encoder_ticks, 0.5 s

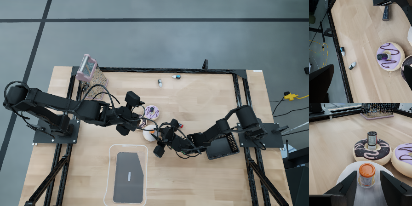R joints 16 123 49 49 42 18, -8 21 48, 47 82 -33, 86 -50 0, 27. L joints -5 78 55 -24 -30 42, 45 87 189, 43 -64 -64, -61 31 -73, 79. Camera -295 20 1034, 41 0 -91, 1 -100 0
2235,3448,2602,2601,2527,2252,27,1986,2935,2673,1778,1704,2527,79

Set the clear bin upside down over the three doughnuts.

2263,3376,2571,2548,2551,2269,68,1986,2935,2673,1778,1704,2527,80
